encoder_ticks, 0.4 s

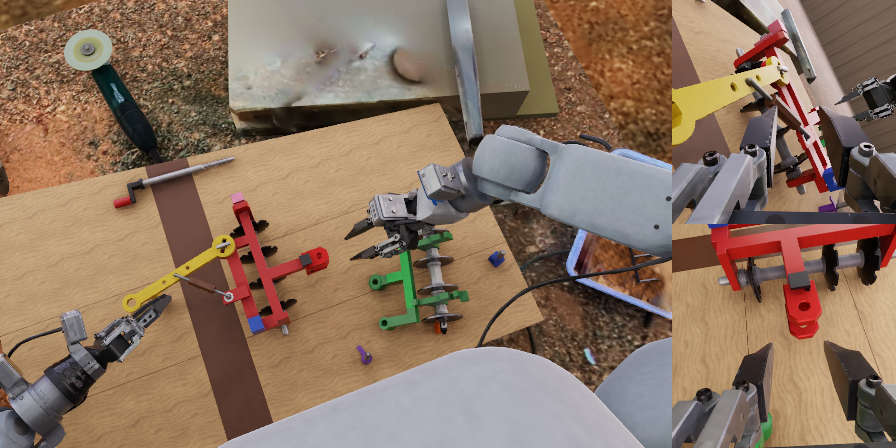R joints -36 29 -31 97 28 -7 -44, 360 -118 241, 7 72 -69, 99 -11 -2, 35. L joints 70 -39 -4 -75 -74 17 59, 380 192 254, 43 -89 -16, -41 -35 84, 28. Camera 101 9 1213, 30 -11 -95, -35 -94 0
1641,2377,1694,3151,2361,1973,1545,35,2839,1603,2007,1199,1201,2243,2715,28

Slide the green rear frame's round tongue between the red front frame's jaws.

1602,2247,1739,3246,2343,1844,1572,56,2713,1679,2058,1159,1437,2172,2734,46
